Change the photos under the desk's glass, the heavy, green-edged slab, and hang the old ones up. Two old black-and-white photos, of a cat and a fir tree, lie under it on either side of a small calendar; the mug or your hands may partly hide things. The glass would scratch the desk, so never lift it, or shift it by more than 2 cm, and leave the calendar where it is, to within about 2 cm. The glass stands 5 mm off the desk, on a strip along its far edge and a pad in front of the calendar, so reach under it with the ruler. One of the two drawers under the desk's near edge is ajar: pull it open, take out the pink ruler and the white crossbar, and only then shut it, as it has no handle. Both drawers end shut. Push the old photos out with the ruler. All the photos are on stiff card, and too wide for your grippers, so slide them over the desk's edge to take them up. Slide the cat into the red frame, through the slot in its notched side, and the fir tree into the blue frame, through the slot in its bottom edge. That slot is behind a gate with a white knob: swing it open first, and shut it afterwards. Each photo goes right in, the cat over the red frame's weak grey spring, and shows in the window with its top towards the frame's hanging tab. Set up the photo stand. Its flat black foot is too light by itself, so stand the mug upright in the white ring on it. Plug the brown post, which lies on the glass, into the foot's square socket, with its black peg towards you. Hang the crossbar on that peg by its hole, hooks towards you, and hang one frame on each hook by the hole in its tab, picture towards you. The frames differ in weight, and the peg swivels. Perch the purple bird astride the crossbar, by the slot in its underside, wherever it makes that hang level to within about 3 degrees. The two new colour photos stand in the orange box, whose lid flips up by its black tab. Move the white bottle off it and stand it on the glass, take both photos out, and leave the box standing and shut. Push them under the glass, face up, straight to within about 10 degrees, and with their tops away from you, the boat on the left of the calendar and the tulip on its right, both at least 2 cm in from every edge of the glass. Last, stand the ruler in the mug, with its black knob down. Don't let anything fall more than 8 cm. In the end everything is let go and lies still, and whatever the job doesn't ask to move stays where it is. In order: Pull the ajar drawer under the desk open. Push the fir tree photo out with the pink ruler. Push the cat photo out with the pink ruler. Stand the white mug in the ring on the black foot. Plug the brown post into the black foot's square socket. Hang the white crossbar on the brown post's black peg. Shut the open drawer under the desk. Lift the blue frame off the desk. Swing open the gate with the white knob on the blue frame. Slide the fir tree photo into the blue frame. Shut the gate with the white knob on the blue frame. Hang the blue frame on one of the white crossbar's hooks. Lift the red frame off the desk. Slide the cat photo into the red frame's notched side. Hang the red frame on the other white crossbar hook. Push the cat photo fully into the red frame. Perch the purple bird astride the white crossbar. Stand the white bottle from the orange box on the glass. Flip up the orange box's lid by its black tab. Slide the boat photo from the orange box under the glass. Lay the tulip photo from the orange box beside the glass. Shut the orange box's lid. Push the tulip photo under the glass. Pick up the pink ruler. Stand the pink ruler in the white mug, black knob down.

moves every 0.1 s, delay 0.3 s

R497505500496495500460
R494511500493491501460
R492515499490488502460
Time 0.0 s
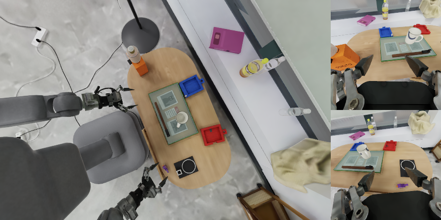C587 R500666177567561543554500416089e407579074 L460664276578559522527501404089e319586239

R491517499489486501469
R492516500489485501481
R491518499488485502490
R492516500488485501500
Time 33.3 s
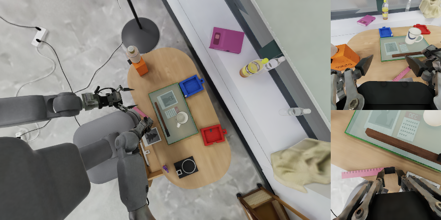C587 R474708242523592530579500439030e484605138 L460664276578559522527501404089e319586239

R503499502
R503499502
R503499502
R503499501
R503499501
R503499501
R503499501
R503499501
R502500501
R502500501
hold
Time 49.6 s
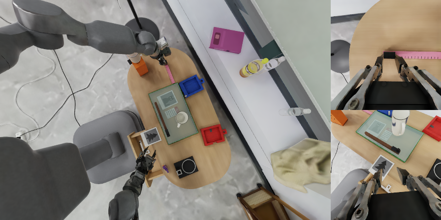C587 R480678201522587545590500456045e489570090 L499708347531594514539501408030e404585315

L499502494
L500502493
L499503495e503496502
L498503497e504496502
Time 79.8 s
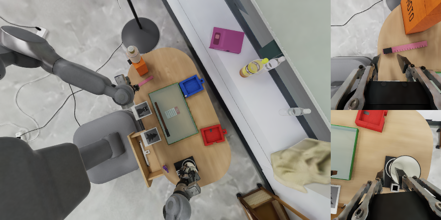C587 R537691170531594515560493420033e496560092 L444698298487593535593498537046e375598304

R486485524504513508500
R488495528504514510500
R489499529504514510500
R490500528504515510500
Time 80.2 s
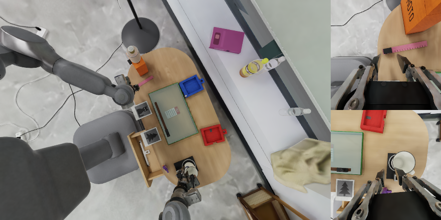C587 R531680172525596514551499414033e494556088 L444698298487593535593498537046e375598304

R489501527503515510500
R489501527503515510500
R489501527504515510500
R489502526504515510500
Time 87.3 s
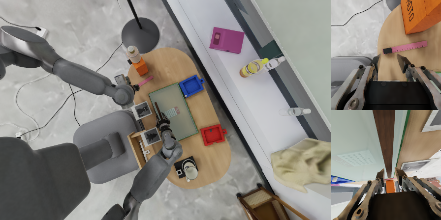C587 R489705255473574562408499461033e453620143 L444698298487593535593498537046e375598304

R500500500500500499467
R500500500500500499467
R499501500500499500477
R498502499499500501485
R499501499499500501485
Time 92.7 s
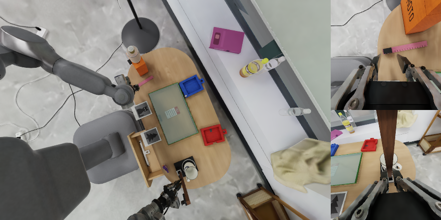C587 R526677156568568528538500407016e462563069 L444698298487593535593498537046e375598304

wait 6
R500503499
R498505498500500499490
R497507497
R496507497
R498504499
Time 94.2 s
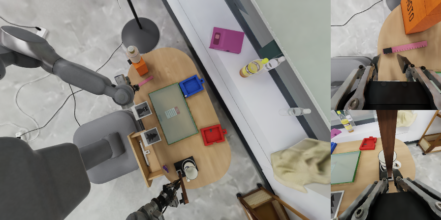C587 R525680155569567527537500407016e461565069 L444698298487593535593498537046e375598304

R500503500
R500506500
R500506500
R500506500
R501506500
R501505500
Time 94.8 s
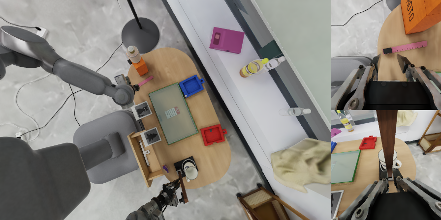C587 R525682155569567528538500407016e461566070 L444698298487593535593498537046e375598304

R501505501
R501506501
R501505500
R502505500
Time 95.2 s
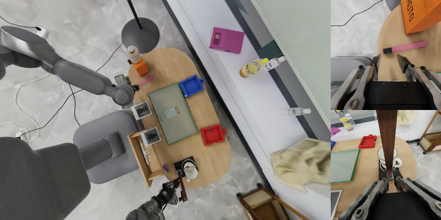C587 R525684155569567528538500407016e460568070 L444698298487593535593498537046e375598304

R501507500
R501506500
R501505500
R501506501
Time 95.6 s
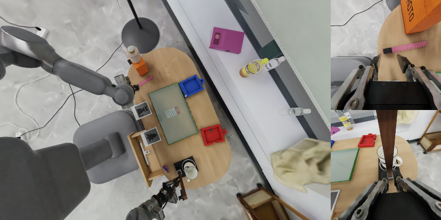C587 R525686155569567528538500407016e460570071 L444698298487593535593498537046e375598304

R501506501
R501506500
R502506500
R502505500
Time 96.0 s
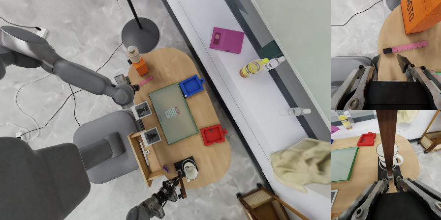C587 R524689155569567528538500407016e459572071 L444698298487593535593498537046e375598304

R500505499
R499504498
R500500500500500500490
hold
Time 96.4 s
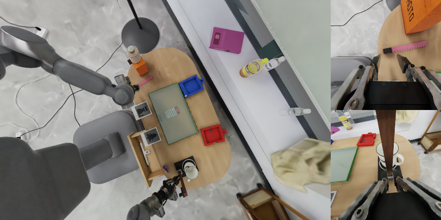C587 R525690155569566528538500407016e459574072 L444698298487593535593498537046e375598304

hold
hold
R500500500500500500519
R500500500500500500519
R500500500500500500516
R500500500500500500506
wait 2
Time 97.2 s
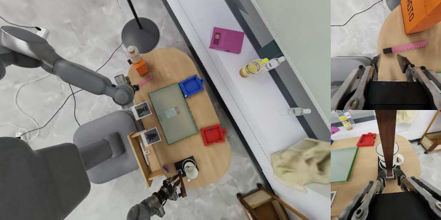C587 R525690155569566528538500407030e459574072 L444698298487593535593498537046e375598304

hold
R488489495
R475477490
R464484491498495501500
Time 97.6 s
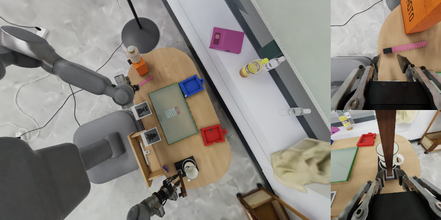C587 R525690155569566528538500407033e459573072 L444698298487593535593498537046e375598304

R461496496497491502500
R464501496497492503500
R465505498497491503500
R465509500496489502500
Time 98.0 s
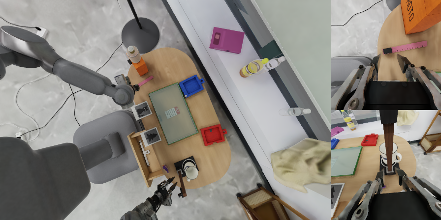C587 R516684153568566530542499409033e459566069 L444698298487593535593498537046e375598304

R464512499495488502500
R464514498495487503500
R465515498495486503500
R474512498496490502500
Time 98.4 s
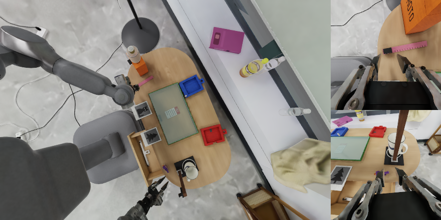C587 R502686153562570537555496416033e459563067 L444698298487593535593498537046e375598304

R477513499495488502500
R475515503494484503500
R480517503494483503500
R487516505494483502500
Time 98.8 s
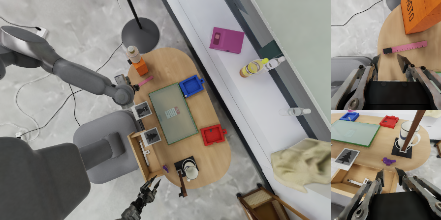C587 R489692153552574543569493428033e459562067 L444698298487593535593498537046e375598304

R492516505494483502500
R492516507494483502500
R493516506494483502500e500508503
R491515508494483502500e499509503
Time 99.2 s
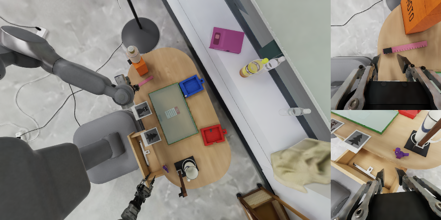C587 R480698155537580547585491449033e460563068 L444698298487593535593498537046e375598304

R493515507494484501500
R492515508495483502500
R493516508495483502500
R494516507494483502500
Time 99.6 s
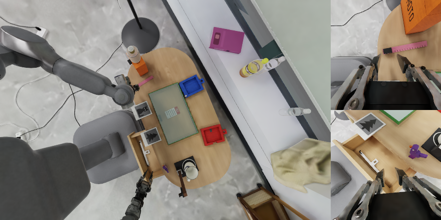C587 R475705157521585547596490474033e461566069 L444698298487593535593498537046e375598304

R492516508494483502500
R494514508495484502500
R497509506497491501500
R499508505497493500500
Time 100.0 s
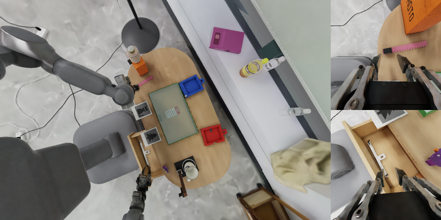C587 R470712159506590543600493501033e462570072 L444698298487593535593498537046e375598304

R495509504497490501500
R496508506498491501500
R499506504498494501500
R498505503498494501500
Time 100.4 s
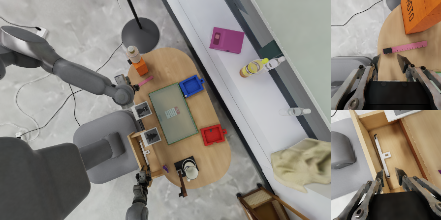C587 R467717161497592539598496517033e464575075 L444698298487593535593498537046e375598304

R499505503498494500500
R498506503498494500500
R497506503498494501500
R499504502498496501500
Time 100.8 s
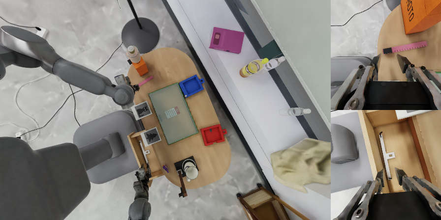C587 R465719163492593535596498528033e466578078 L444698298487593535593498537046e375598304

R502502502
R502500501
hold
hold
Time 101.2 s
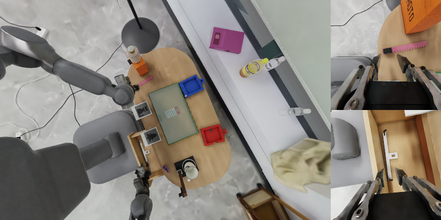C587 R464721163488594532594500534033e467580080 L444698298487593535593498537046e375598304

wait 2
R498512505500500500494
R495523509500500500494
R495518509
R497515506
R498516505
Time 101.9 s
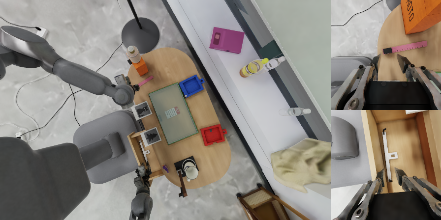C587 R463724164488594532594500535031e467582081 L444698298487593535593498537046e375598304

R497516506
R498511504
R500500500
R500500500
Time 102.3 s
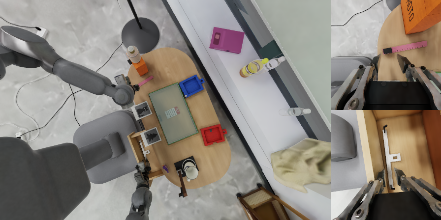C587 R462730167488594532594500535028e466588085 L444698298487593535593498537046e375598304

hold
hold
hold
hold
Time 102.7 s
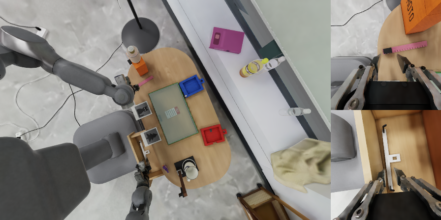C587 R462731167489594532594500535027e466589086 L444698298487593535593498537046e375598304

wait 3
R499500501499500503495
R498500502498500505495
R501500503498500506500
R502500503498500506500
R504500503497500505500
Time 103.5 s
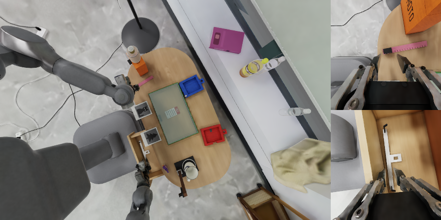C587 R461731167485594531594503534025e467589086 L444698298487593535593498537046e375598304

R503500504497500505500
R503500505498500505500
R502500503498500505500
R502501502498500506500
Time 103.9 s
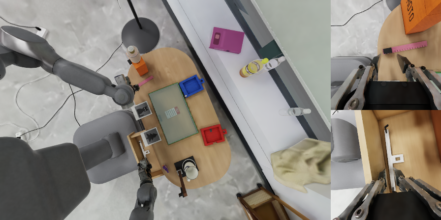C587 R460731168477593527593513534023e469591089 L444698298487593535593498537046e375598304

R502502502497500506500
R504507502498500503500
R503511502
R501512500
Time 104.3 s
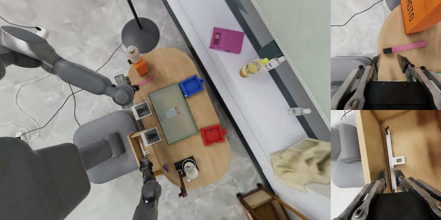C587 R459731169468592524591523534023e471593093 L444698298487593535593498537046e375598304

R501512499
R503508500501500498500
R504504500501500496500
R504501500501500496500
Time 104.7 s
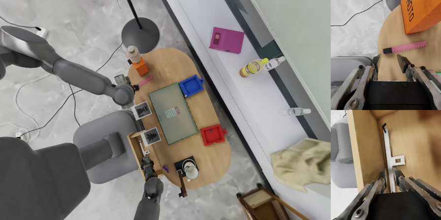C587 R460735170466591523591525533023e471595096 L444698298487593535593498537046e375598304

R503500501501500497500
R504500501501500496500
R505500501502500496500
R504500501502500496500
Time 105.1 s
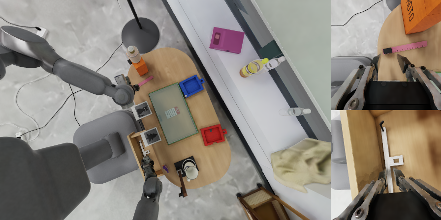C587 R461737170470592525592521534023e470596096 L444698298487593535593498537046e375598304

R505500500501500495500
R504500501501500495500
R504500501502500496500
R504500500502500496500
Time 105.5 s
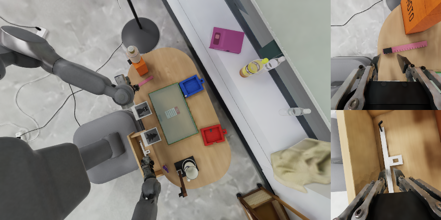C587 R463737171475593527593515534023e470595095 L444698298487593535593498537046e375598304

R505500500502500495500
R504500501502500495500
R504500501502500496500
R504500501502500496500
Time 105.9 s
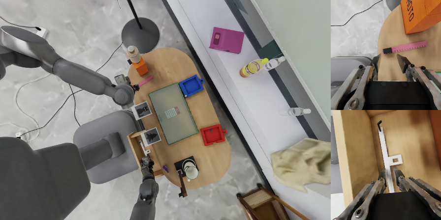C587 R464737171481594529593508535023e468595093 L444698298487593535593498537046e375598304

R505500501501500495500
R502500500
hold
hold
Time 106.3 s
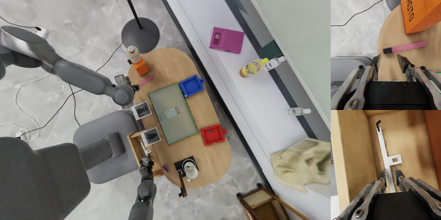C587 R466738172487594532594501535023e467595092 L444698298487593535593498537046e375598304

hold
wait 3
R501500500500500500477
R500500500500500500477
R500500500500500500485
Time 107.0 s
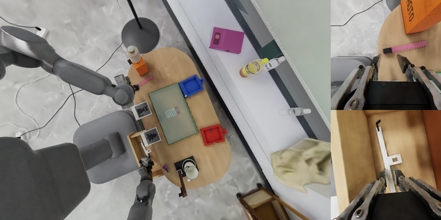C587 R466738172489594532594500535023e467595092 L444698298487593535593498537046e375598304

R500500500500500500487
R500500500500500500487
R500500500500500500487
hold
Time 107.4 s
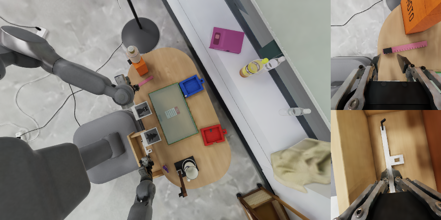C587 R466738172489594532594500535014e467594091 L444698298487593535593498537046e375598304

hold
R500483500
R500466500
R500451502
R500445503
R501442505
R501442505
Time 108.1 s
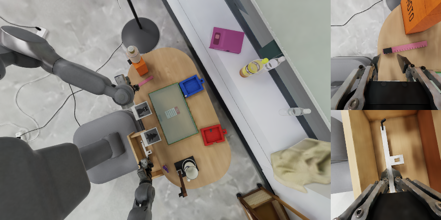C587 R466729171489594531594500535014e468589087 L444698298487593535593498537046e375598304

R505446505503499495490
R509451506505499490490
R510464505506499487490
R510475504507499485490
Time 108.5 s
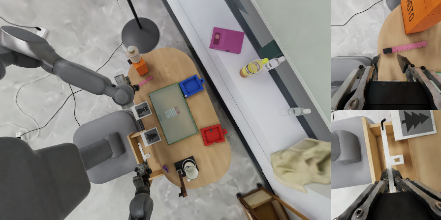C587 R466707172490594532594498535014e470576079 L444698298487593535593498537046e375598304

R509481502507500484490
R507482502506500485490
R507483502506499485490
R509483502506499485490
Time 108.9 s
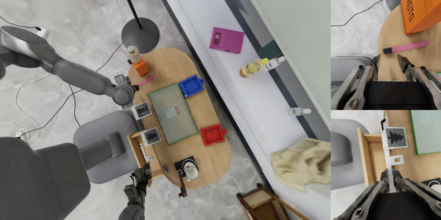C587 R474693174510591541590474534014e468566073 L444698298487593535593498537046e375598304

R508484500506500485490
R509483499506500484490e489499495
R509484495506500485490e489498495
R512485490505500485490
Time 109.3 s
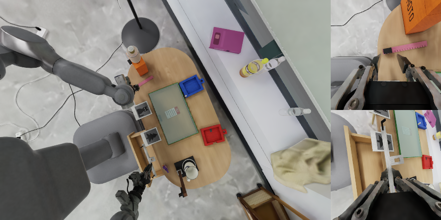C587 R479685176531581550581450531014e466563070 L444698298487593535593498537046e375598304

R514485485505500484490
R514486482506500484490
R513487476505499485490
R515487472505499484490
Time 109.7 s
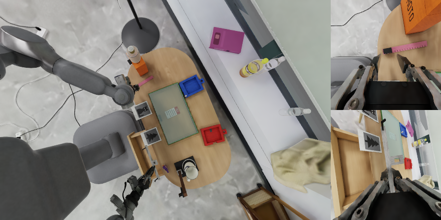C587 R486677175550565557566429524014e463562068 L444698298487593535593498537046e375598304

R517487470505500484490
R516489469504500485490
R510494479502500491490
R511494479503500491490
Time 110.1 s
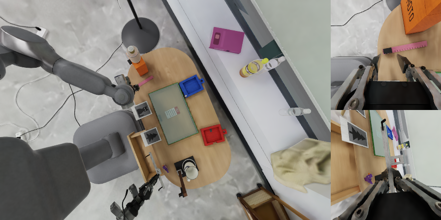C587 R493668166563545564546413516014e461560067 L444698298487593535593498537046e375598304

R515486476505500486490
R512494479502500490490
R511493480503500490490
R516485477505500486490
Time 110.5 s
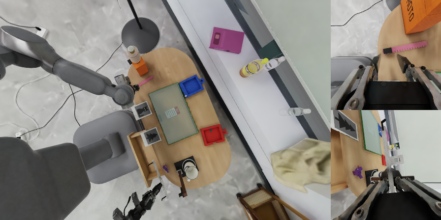C587 R498663157569529566530405510014e460561067 L444698298487593535593498537046e375598304

R512493480503500490490
R513495484502500492490e488507499
R514492486503500491490e487509499
R516492483503501491490
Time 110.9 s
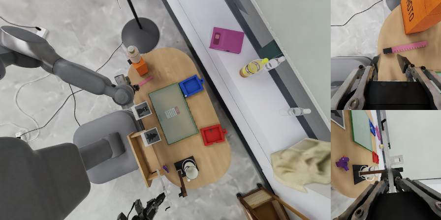C587 R504658149573513567513401504014e458563067 L444698298487593535593498537046e375598304

R510496488502500494490
R510499496
R512499502
R512499504e493502499
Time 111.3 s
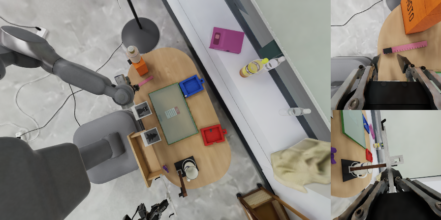C587 R509655143573501568502400500014e455566067 L444698298487593535593498537046e375598304

R510499504e491503499
R509500501
R508500502
R508500503
